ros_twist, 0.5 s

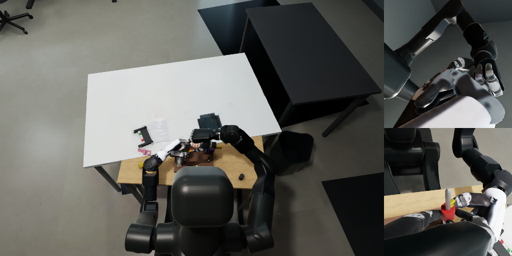R 403 25 263, -44 41 -80, 24 91 33, 19, tips -22 107 163, -23 147 180, -27 98 112, -47 103 114, -64 103 107. L 407 30 254, -47 -78 41, 87 -34 36, 19, tips 47 112 157, 49 156 161, 42 111 103, 62 113 95, 77 117 89. Camera -90 27 1272, 52 -1 -85, -1 -100 0

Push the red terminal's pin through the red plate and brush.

right_twist: {linear: {x: -0.002, y: 0.001, z: 0.000}, angular: {x: 0.01, y: -0.01, z: 0.02}}
right_gripper: {position: 0.000}
right_thumb: {thumb_x: 0.000, thumb_y: 0.000, thumb_z: 0.000}
right_index: {index_x: 0.000, index_y: 0.000, index_z: 0.000}
right_middle: {middle_x: 0.000, middle_y: 0.000, middle_z: 0.000}
right_ring: {ring_x: 0.000, ring_y: 0.000, ring_z: 0.000}
right_little: {little_x: 0.000, little_y: 0.000, little_z: 0.000}
left_twist: {linear: {x: 0.000, y: 0.000, z: 0.000}, angular: {x: 0.00, y: 0.00, z: 0.00}}
left_gripper: {position: 0.039}
left_thumb: {thumb_x: 0.000, thumb_y: -0.008, thumb_z: 0.002}
left_index: {index_x: 0.001, index_y: 0.014, index_z: 0.002}
left_middle: {middle_x: 0.000, middle_y: 0.000, middle_z: 0.000}
left_ring: {ring_x: 0.000, ring_y: 0.000, ring_z: 0.000}
left_little: {little_x: 0.000, little_y: 0.000, little_z: 0.000}
